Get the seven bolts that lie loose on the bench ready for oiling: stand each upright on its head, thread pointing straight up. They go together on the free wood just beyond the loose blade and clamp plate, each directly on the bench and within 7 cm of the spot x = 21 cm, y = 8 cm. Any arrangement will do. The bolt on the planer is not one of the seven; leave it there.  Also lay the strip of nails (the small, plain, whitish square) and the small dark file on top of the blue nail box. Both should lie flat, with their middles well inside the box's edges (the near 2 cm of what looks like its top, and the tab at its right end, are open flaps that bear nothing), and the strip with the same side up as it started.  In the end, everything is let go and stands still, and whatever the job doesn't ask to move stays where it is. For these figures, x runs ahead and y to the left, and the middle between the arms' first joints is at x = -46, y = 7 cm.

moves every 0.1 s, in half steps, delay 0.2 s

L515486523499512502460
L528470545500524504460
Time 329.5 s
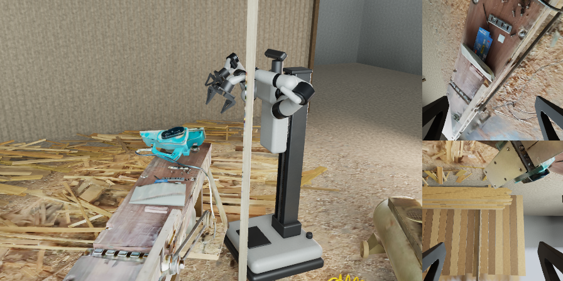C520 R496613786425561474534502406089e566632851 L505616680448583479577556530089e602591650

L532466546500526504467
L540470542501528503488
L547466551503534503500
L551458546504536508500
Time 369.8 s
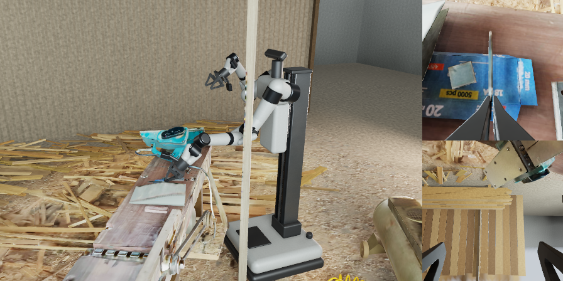C520 R496613786425561474534502406089e566632851 L447695645431572498497500600003e549652702

L503506499
L506510500
L506510500
L506514500
L500510500
hold
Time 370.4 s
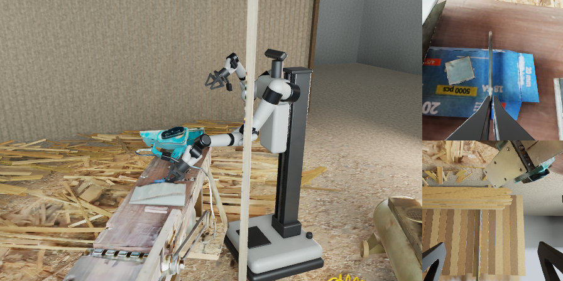C520 R496613786425561474534502406089e566632851 L448697646431572498497500600003e550653702

hold
hold
hold
L502500501500500500515
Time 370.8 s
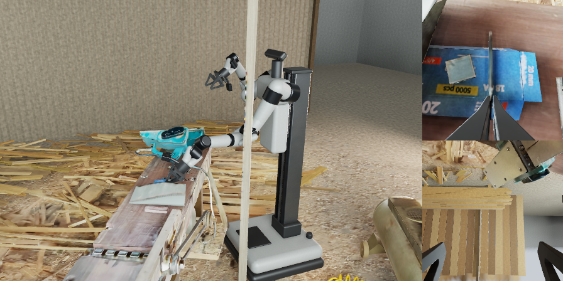C520 R496613786425561474534502406089e566632851 L448698645431572498496500600003e550653702

L502500501500500500515
L500498500500500500511
hold
hold
hold
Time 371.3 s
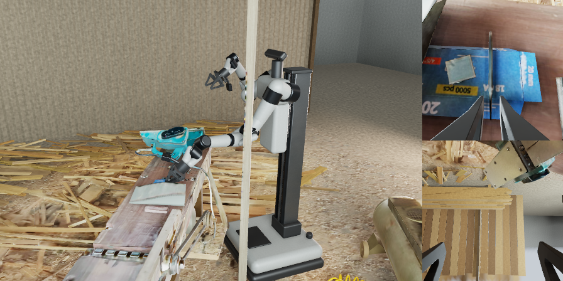C520 R496613786425561474534502406089e566632851 L448698645431572498496500600017e550653702

hold
L504484501
L508470501
L506470502
L501482503
L501496503
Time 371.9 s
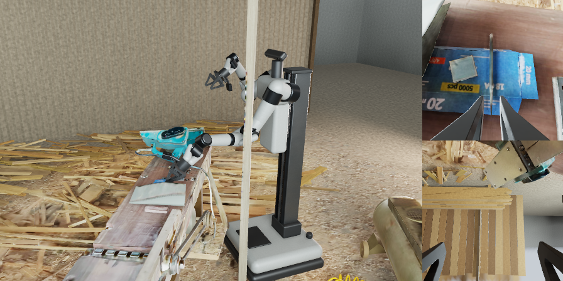C520 R496613786425561474534502406089e566632851 L449693645430572497496500600017e550654702

hold
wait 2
L502498501498502499500e502502501
L496492499493506502500e504504501
L492486497486510503500e504506501
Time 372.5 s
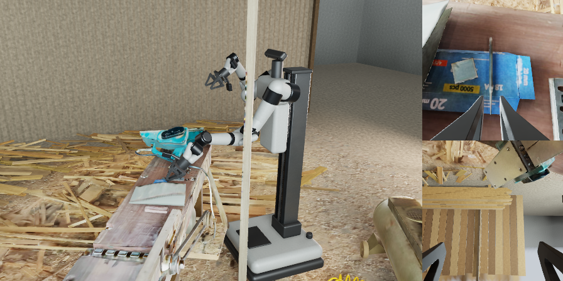C520 R496613786425561474534502406089e566632851 L449693645431572498496500600017e551654702

L487482500482516504500e506508500
L484476503477522504500e508508501
L484472503471528504500e510510502
L484470509464534504500e512512502
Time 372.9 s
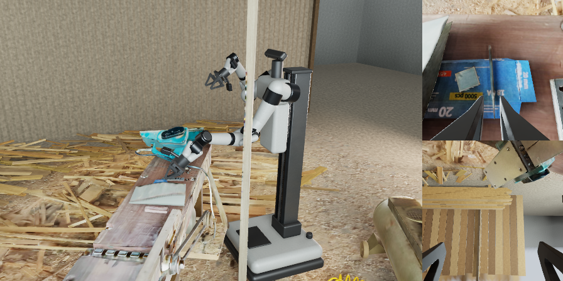C520 R496613786425561474534502406089e566632851 L447689645429570496507512599017e551655702

L485474518461538501500e514514503
L488478527460540498500e515514501
L491482535457544495500e516516502
L497488542454548492500e516516502
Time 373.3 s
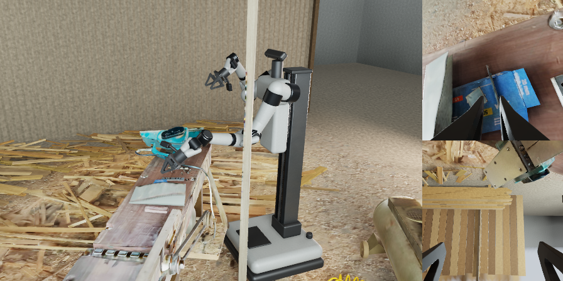C520 R496613786425561474534502406089e566632851 L443682649427568497535541584017e554658703

L504498548454550487500e516516502
L511508551453552483500e516514502
L517518551453552478500e516514502
L527526548452550474500e516514502
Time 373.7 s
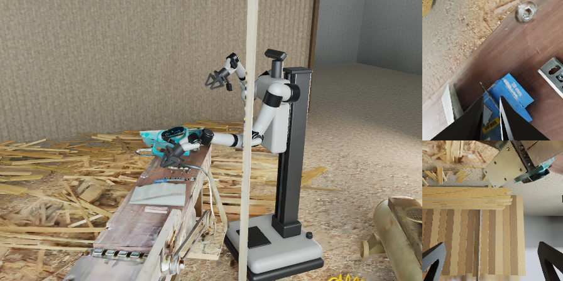C520 R496613786425561474534502406089e566632851 L444681660433574498565559547017e557660703

L535532545453550472500e518516502
L541538539452548469500e518514502
L549542529452544468500e518514502
L553542524455542466500e518514504
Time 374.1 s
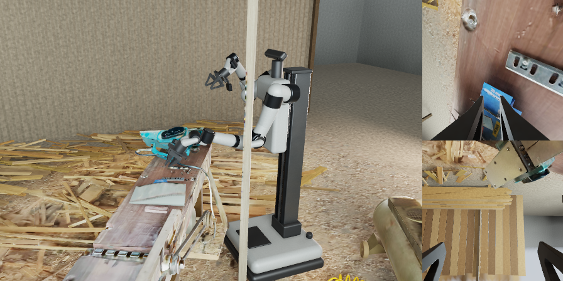C520 R496613786425561474534502406089e566632851 L451688668448585491585552500017e560663703

L557540513456540464500e516512502
L557538506457536465500e516512502
L553532500460532468500e516510504
L551526495464528470500e514510503
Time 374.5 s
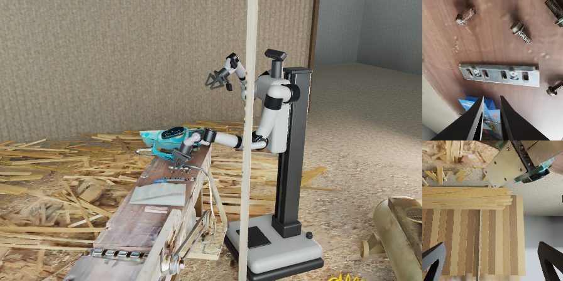C520 R496613786425561474534502406089e566632851 L462695671465590475589524462017e564665704

L548520492469522474500e512508502
L540514491474518478500e512508502
L533512491479516482500e510506502
L524508494484512486500e508504503
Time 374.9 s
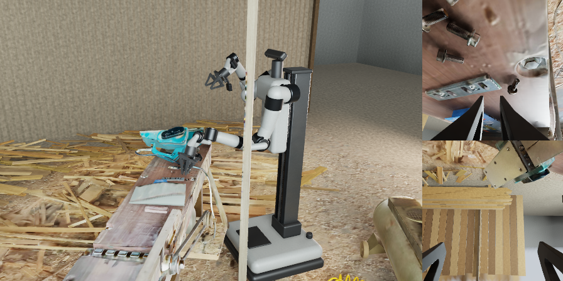C520 R496613786425561474534502406089e566632851 L470699670475589462585501448017e565667704

L517504495490506492500e506504502
L506502500495504496500e504502501
L504502500
hold
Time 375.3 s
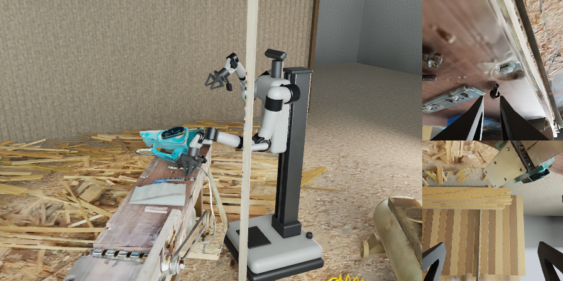C520 R496613786425561474534502406089e566632851 L473700669478587456582492444017e566667705

hold
hold
L505506498501502498500
L506510496503502497500
L504514495
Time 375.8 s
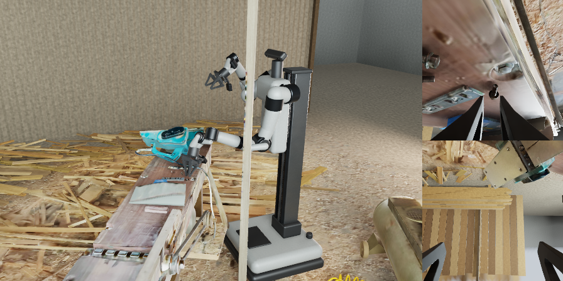C520 R496613786425561474534502406089e566632851 L473700669478587456582491443017e567667704

L502514494
L500512500
L497510501
L497512501
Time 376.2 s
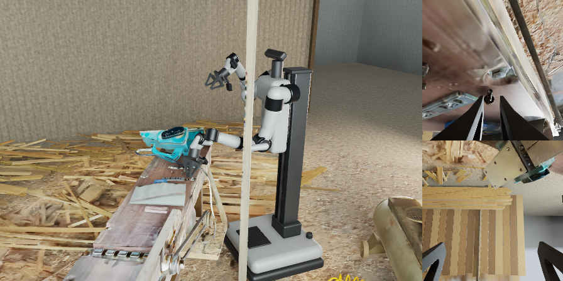C520 R496613786425561474534502406089e566632851 L474701668480588456581490442017e567668704

L498514499
L497512501
L497510503e508500484
L497510503e508500484
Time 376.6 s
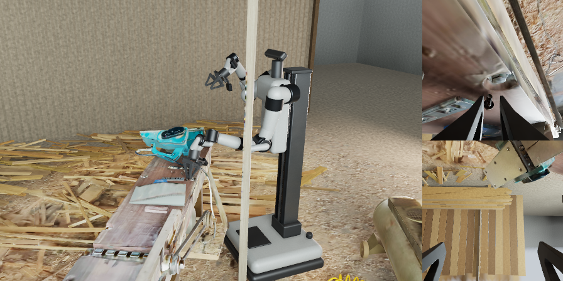C520 R496613786425561474534502406089e566632851 L474703667480588456582490443017e568668703

L500500500500500500500
L500500500
hold
hold
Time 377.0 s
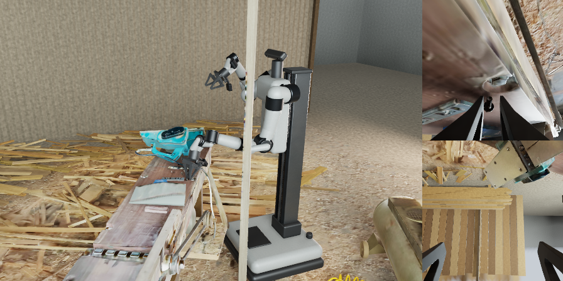C520 R496613786425561474534502406089e566632851 L474703667479587456581490443017e568668701

L499500502502500501493
L499496502502500501493
L494498498500500500495
L489500494
L488498493
L491502495
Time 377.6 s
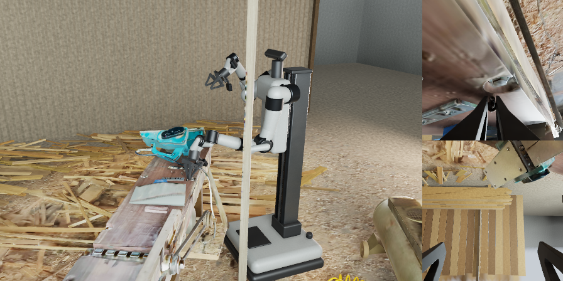C520 R496613786425561474534502406089e566632851 L474703667480587456581490443008e568667701

L495504496
L499504497
L499504497
hold
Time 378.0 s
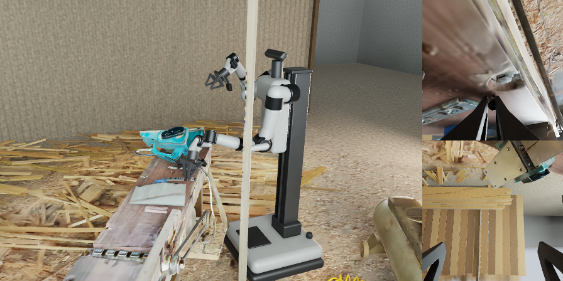C520 R496613786425561474534502406089e566632851 L473703667480587456581490443008e567667701

hold
hold
hold
hold
hold
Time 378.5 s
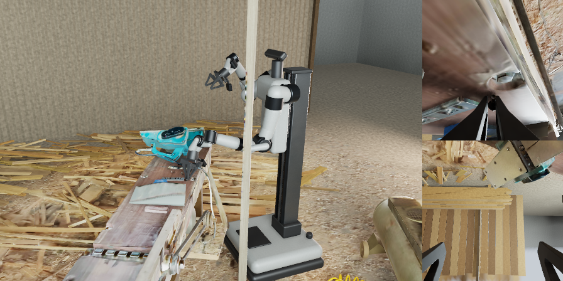C520 R496613786425561474534502406089e566632851 L472703667479587456581490443008e567667700

L500500500502500501495
L500502500502500501495
hold
hold
L503486499
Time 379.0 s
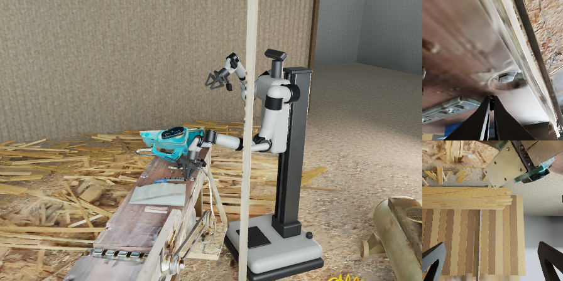C520 R496613786425561474534502406089e566632851 L472703667479587456581491442005e567667701

L503472499501498498506
L497466501506492502500
L485462512512490509500
L480466514519488513500
L479470511524486517500
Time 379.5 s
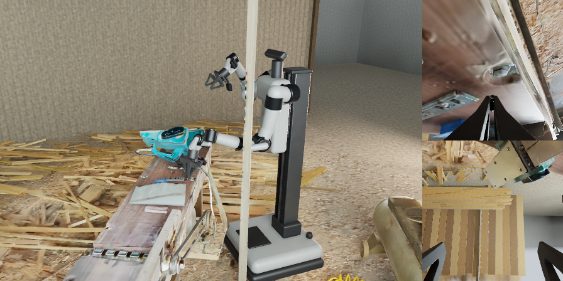C520 R496613786425561474534502406089e566632851 L472700667480589459583493445005e565666702

L476474513527482519500
L474476518529482519500e473490543
L472482524532482518500e471488549
L468484529533484521500
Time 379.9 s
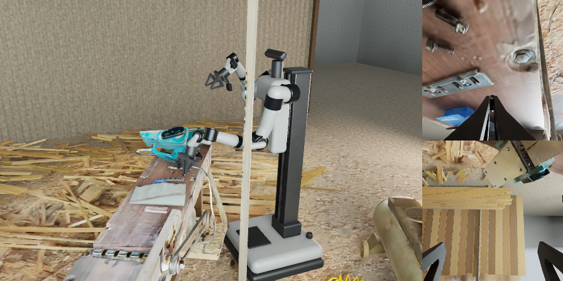C520 R496613786425561474534502406089e566632851 L468696669475593473589512457005e562665707

L467486526531484520500
L469490525532482518500
L468492529534482517500
L467490531535482515500
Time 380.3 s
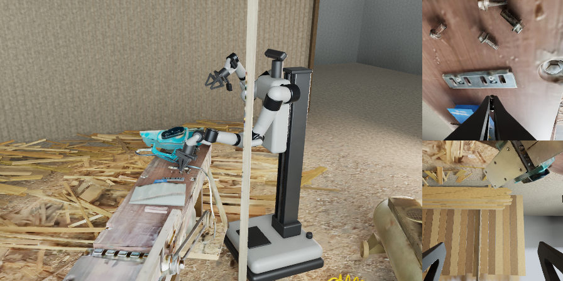C520 R496613786425561474534502406089e566632851 L463694672465593488591531472005e557662714

L465490532535482515500
L463488531535482515500
L461486530535482515500
L459484530534480512500e493492502
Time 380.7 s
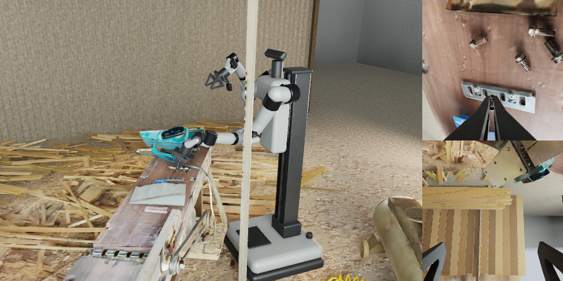C520 R496613786425561474534502406089e566632851 L456695678456590508590544497005e554660718

L459482532534480512500e495496496
L460484528532482512500
L462488529533482510500
L457482529534482511500e490490498
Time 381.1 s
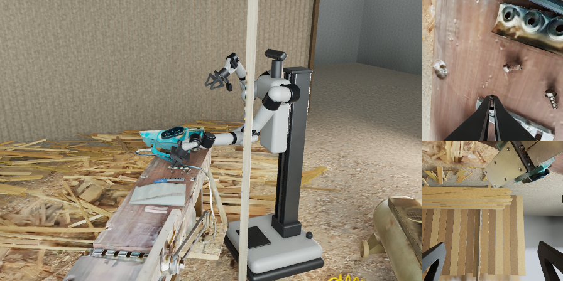C520 R496613786425561474534502406089e566632851 L450694683449584520586548518005e552658719

L457478531534480511500e494494493
L461484526531480507500
L462488529532482505500
L457484531534480506500e488486498
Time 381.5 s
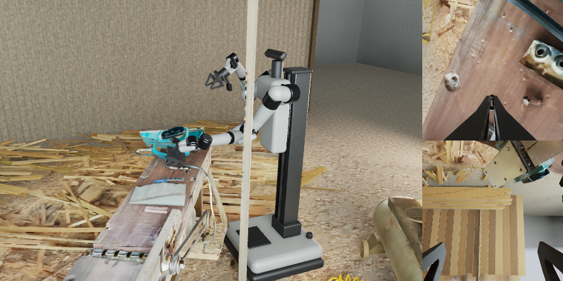C520 R496613786425561474534502406089e566632851 L443693688442575530579545541005e550656719

L458482527534478506500e492492493
L462488527532480505500
L466494524533480504500
L465492525533480504500
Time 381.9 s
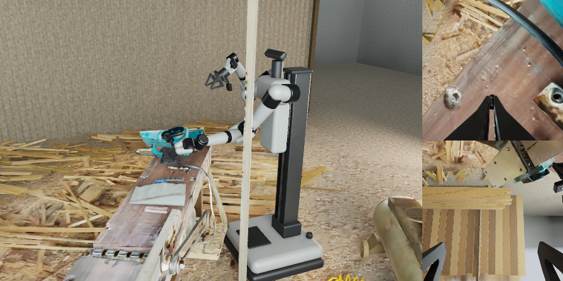C520 R496613786425561474534502406089e566632851 L436692694434565538570534562005e548654719

L465492525533480504500e492490488
L468494524531480503500e496494482
L484500509515490499500
L489504502513492500500
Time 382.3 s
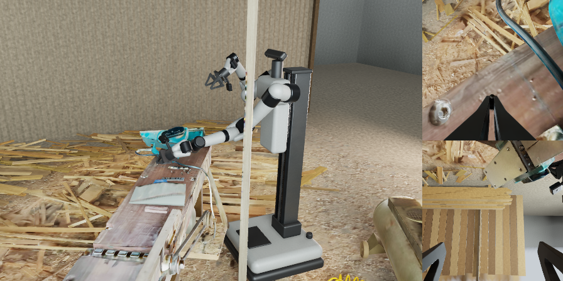C520 R496613786425561474534502406089e566632851 L429693699428555542559518579005e546651719

L486502503515490501500
L488506508515490499500e502502482
L491500507510494502500e506508479
L494500500504498501500
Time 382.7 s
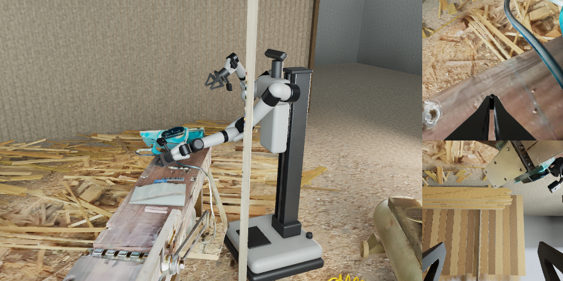C520 R496613786425561474534502406089e566632851 L428696700426551543554508584005e545650716

L494506498504496500500
L492504504506494500500
L492502504508494501500e502500484
L493498502506496502500e503504480
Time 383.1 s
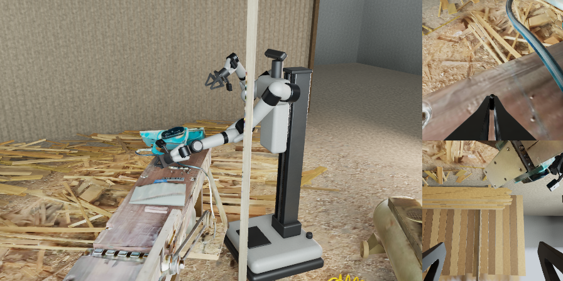C520 R496613786425561474534502406089e566632851 L427699701425551542552505585005e546650714

L497498497
L497494497
L495490502
L494488504
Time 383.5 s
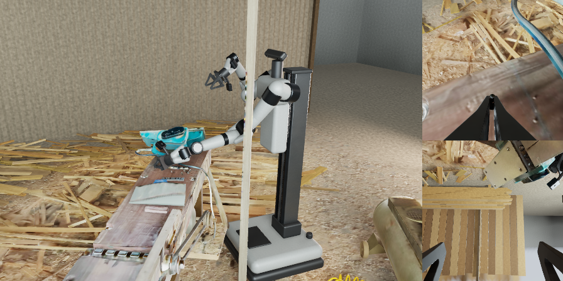C520 R496613786425561474534502406089e566632851 L427700700424550542550503587005e546651712

L495488502
L496492500
L497494501
L498496499
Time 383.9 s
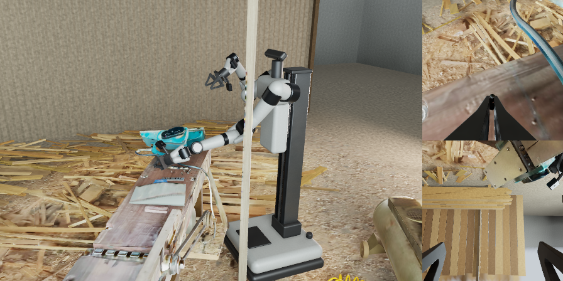C520 R496613786425561474534502406089e566632851 L426699701424549542550503586005e546651712

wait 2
L500502500
L500508500
L500512500
L501512498
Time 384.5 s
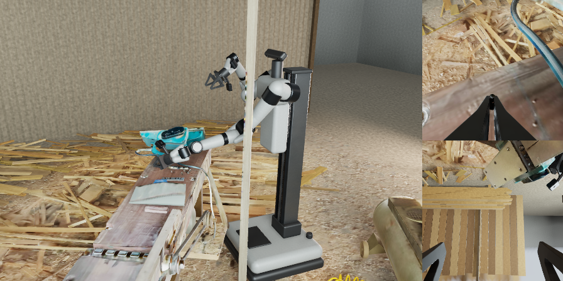C520 R496613786425561474534502406089e566632851 L426699701424549542550503586005e546650712

L501510492
L500508494
L500508496e502500482
L502512494e503500480
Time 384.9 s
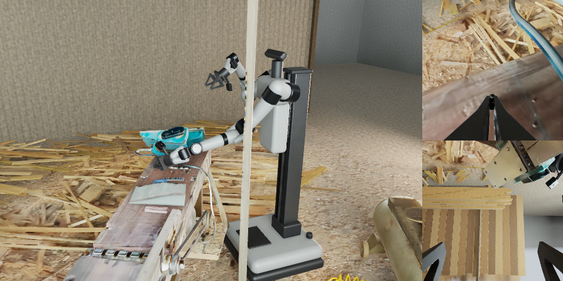C520 R496613786425561474534502406089e566632851 L426701701424549542550504586005e545649710

L505514493
L504514495
L505516498
L505518498
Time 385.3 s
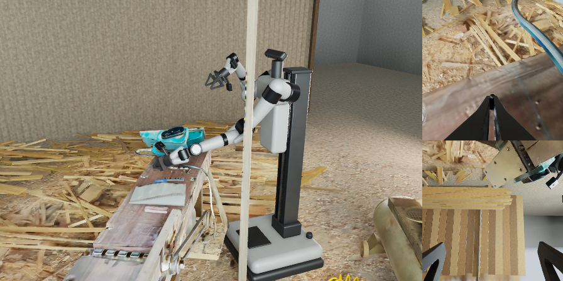C520 R496613786425561474534502406089e566632851 L425701701423548542550504586005e545648708

L508522495
L500500500500500500500
hold
L502506501
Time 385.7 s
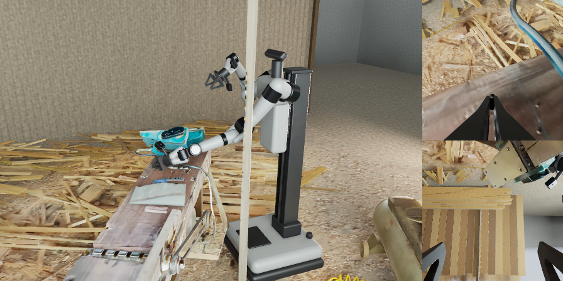C520 R496613786425561474534502406089e566632851 L425701702423548543551505586005e544647707

L504508501
L504506501
hold
L504508500
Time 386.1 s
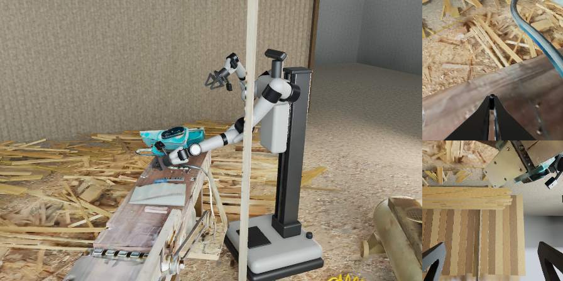C520 R496613786425561474534502406089e566632851 L425701702423548542551505586005e544647707

L504508501501500498518
L502504501500500500518
L500502500500500500513
hold
hold
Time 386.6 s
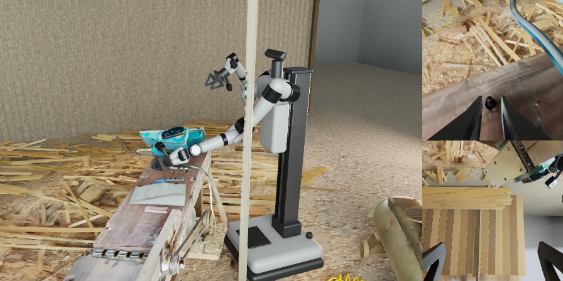C520 R496613786425561474534502406089e566632851 L425702702423548543551504586021e544648707

L499494497
L499496497
L506486496
L513474494
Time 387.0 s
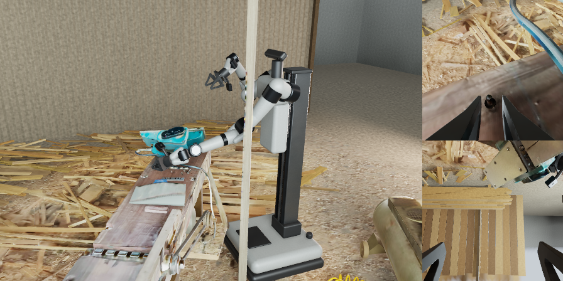C520 R496613786425561474534502406089e566632851 L425701701423548542550504587021e546650709

L531474490497504497500
L548486490496504492500
L563496479493502489500
L572504473492504486500
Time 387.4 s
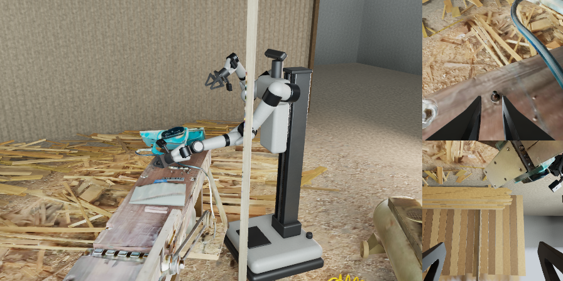C520 R496613786425561474534502406089e566632851 L430695699424549542551506586021e551656711

L554510480493502489500
L556508482493502489500
L565500486493504489500
L566502477493502491500
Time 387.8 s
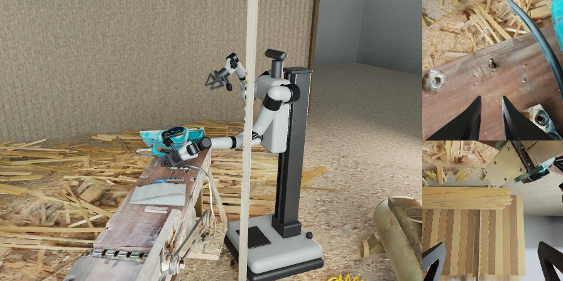C520 R496613786425561474534502406089e566632851 L441695694429557541553505585021e559663713

L569512481492502488500
L573512486490502488500
L565506486491502490500
L560512488493502489500
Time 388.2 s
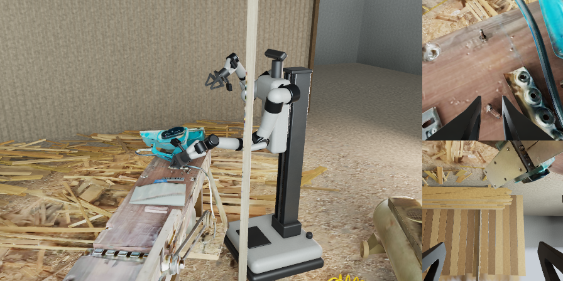C520 R496613786425561474534502406089e566632851 L454695690433564537554508584021e567669713

L553512494495502490500
L544510495496502494500
L536508496496502494500
L523506500498502495500
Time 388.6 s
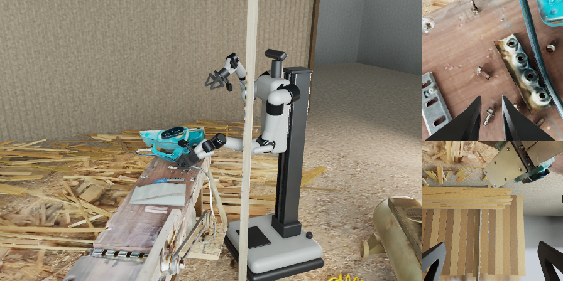C520 R496613786425561474534502406089e566632851 L465697686437569534554508584021e575673712

L518504504e520506486
L518506504499502497500e520506486
L519510501
L516508502497500497500
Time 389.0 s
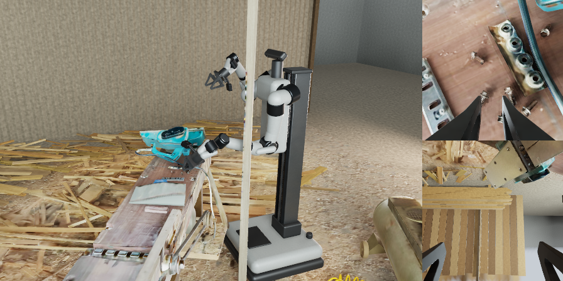C520 R496613786425561474534502406089e566632851 L468698686439571534555508583021e578674711

L516506502
L516504504
L515506501499500497500
L508504503e510502489
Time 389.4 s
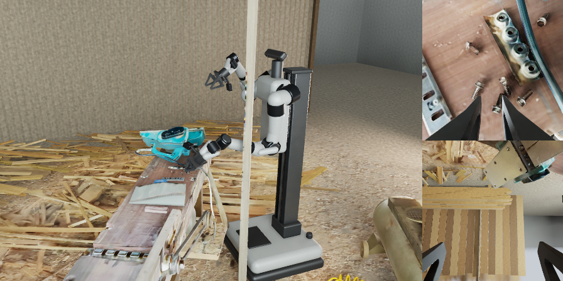C520 R496613786425561474534502406089e566632851 L471699685439572533555508583021e581675710

L503500503e507500488
L500496504
L497492503
L499494504
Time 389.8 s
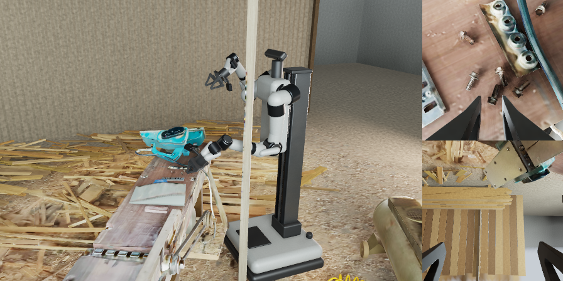C520 R496613786425561474534502406089e566632851 L472701685441574532555508583021e582675709

L499494504
L499496504
hold
hold
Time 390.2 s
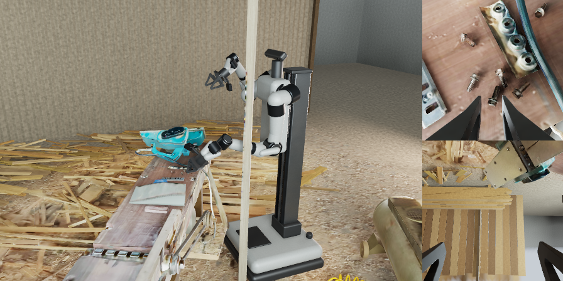C520 R496613786425561474534502406089e566632851 L472700686441573533555508583021e582675709

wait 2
L497504501496504500500
L496508505494508500500
L496512505496508500500
L497514503
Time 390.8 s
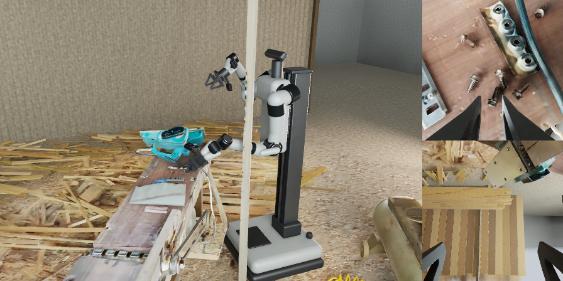C520 R496613786425561474534502406089e566632851 L472700686441574532556510582021e582675709

L500520500
L500520500
L503514499
L503508497
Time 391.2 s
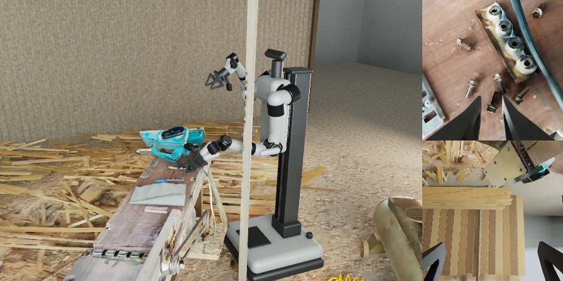C520 R496613786425561474534502406089e566632851 L471702687441573533558511581021e582675708

L501506496
L501504496
L501504496
L501504498
